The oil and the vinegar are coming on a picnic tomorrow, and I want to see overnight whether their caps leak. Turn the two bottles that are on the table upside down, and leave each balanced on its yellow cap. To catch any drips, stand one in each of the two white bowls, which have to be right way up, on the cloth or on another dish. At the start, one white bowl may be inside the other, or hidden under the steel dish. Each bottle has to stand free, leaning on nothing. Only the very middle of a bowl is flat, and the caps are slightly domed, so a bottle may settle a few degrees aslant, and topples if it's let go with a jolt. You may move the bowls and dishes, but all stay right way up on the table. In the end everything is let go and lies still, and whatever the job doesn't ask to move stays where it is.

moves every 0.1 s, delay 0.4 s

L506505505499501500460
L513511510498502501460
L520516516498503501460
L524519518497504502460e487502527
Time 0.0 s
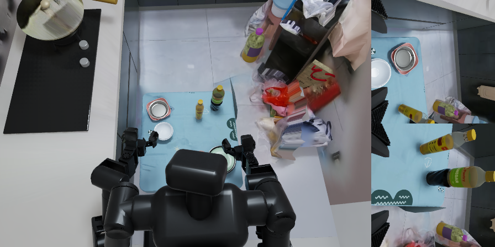C569 R562808354484559579598501519083e580756222 L453771352512557581599498487083e431761234

L523518517497504502464e485501528
L524517517497505502474
L525519518497505503485
L526520519496505504494
L525522518495506505500e495499538
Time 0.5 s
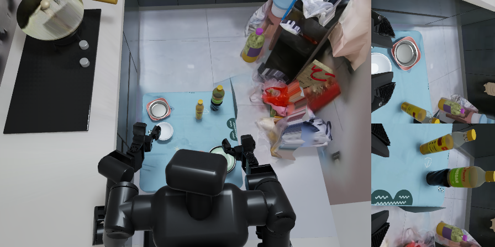C569 R562808354484559579598501519083e580756222 L461779359514561578599500483028e429762243

L524522517496507506500e492496539
L521521515496507506500
L520524513494509508500
L518528512493511510500
L512518508496508507500e491490530
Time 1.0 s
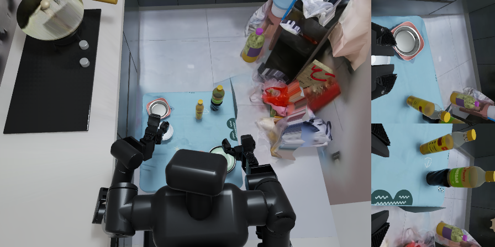C569 R562808354484559579598501519083e580756222 L472791368516568571596505473014e427763259

L507517504495508507500e488487529
L506523502493511509500
L505525499492512511500
L503525497491512512500
L501523494491512512500e496480536
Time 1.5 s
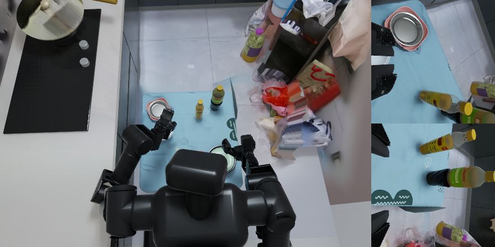C569 R562808354484559579598501519083e580756222 L480802372517578561590513459014e425759276

L498520494491512512500e496478536
L495519492490511512500
L495518490490511512500
L494515489491510512500
L493511490492508511500e504478529
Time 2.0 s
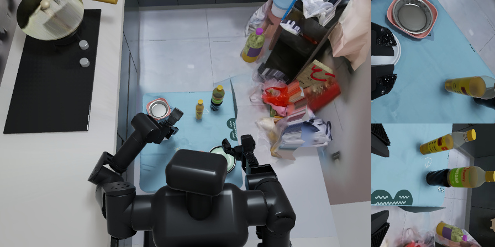C569 R562808354484559579598501519083e580756222 L481815369512590543576519438014e423752291

L495506493494506508500
L494504496496505507500
L495504495496505506500
L495504494496504506500
L496503495497503505500
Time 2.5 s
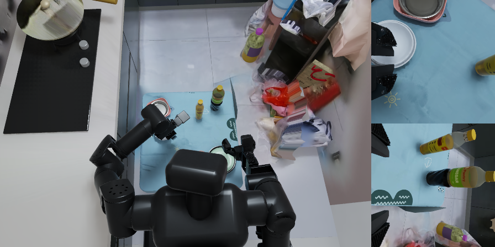C569 R562808354484559579598501519083e580756222 L479822364502596527563520425014e425744304

L497502497497503504500
L496502497497503504500e504487512
L496502497497503505500
L496502498498502504500
L499500498
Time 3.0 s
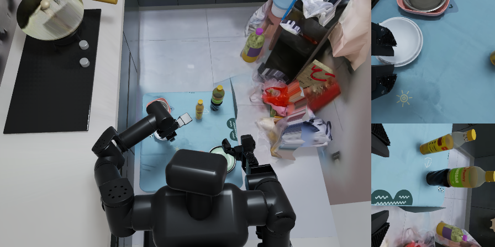C569 R562808354484559579598501519083e580756222 L477825361495598520556519419014e427738310

Le499494504
Le499494504
L498500502
L498500502
hold
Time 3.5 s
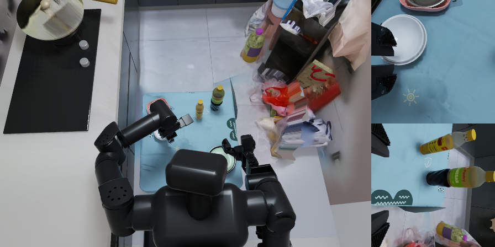C569 R562808354484559579598501519083e580756222 L476826359491598516552518417014e429735314

hold
hold
hold
hold
hold
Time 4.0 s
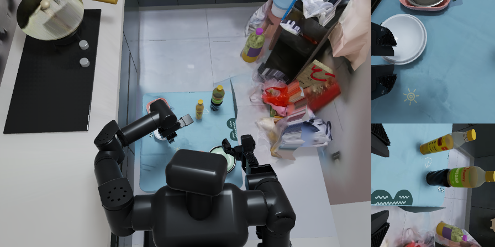C569 R562808354484559579598501519083e580756222 L475826359490598516552519417014e428734315

hold
L500506501
L501512503
L500510502
L501507501e502490507
L500507501e501488509
L497507502
L497507501
L500505500
L501504501e503492506
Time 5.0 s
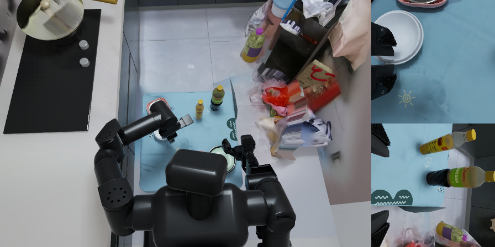C569 R562808354484559579598501519083e580756222 L476830360491598516552518417014e429732316

L500506501e503491507
L497505502
L498503500501500502487
L499501500500500501487
L500501498499500500492
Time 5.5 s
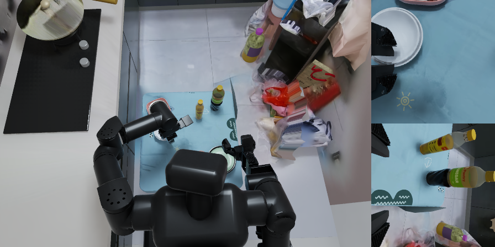C569 R562808354484559579598501519083e580756222 L476833360491598516552518417014e429730318

L500501498
L500501498
L500501498
L500501498
L500501498
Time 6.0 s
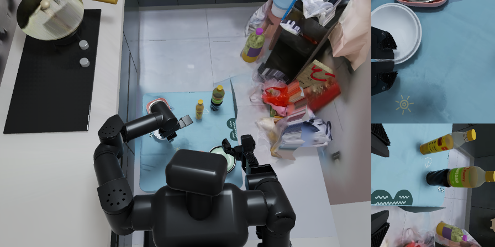C569 R562808354484559579598501519083e580756222 L475833361490598517552519417004e430728319

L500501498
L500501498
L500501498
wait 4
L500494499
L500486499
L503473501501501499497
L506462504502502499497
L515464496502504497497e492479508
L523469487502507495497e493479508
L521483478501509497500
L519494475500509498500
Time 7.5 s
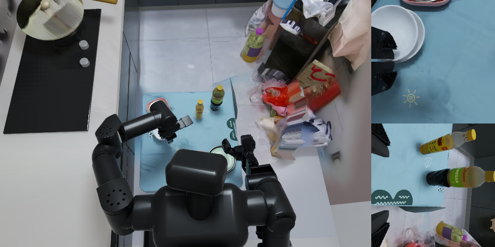C569 R562808354484559579598501519083e580756222 L475828358490598515551518416004e428727319

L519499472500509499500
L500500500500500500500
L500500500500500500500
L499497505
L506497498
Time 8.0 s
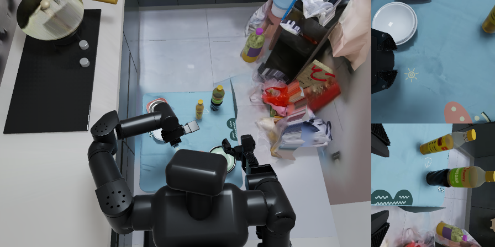C569 R562808354484559579598501519083e580756222 L486819347497599516540516410000e426722320

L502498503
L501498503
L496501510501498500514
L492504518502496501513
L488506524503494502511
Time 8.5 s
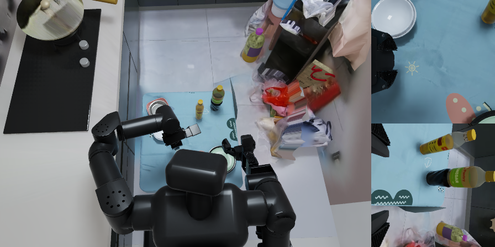C569 R562808354484559579598501519083e580756222 L485819346497599515540515410000e426723320

L490505522502494502500e503488506
L492504519502495501500e503486507
L492501518502497501500
L493501514
L496500513502498501500
L497499512502498500500
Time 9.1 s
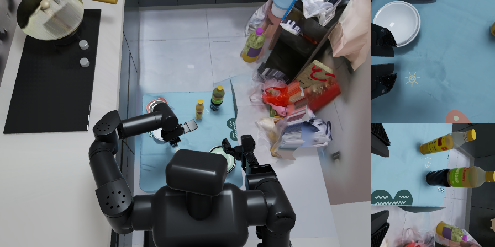C569 R562808354484559579598501519083e580756222 L481823352493599515547517413012e427722321

L498500510502498500500
L497500511e502492504
L497500511502498501500e503491505
L497499511
L499498509
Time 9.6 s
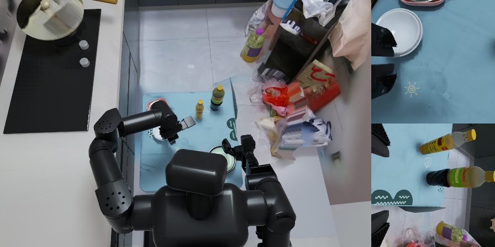C569 R562808354484559579598501519083e580756222 L478824356491598516550518415012e427720322

L500497506
L501497506
L501497506
L501497505
L501497505
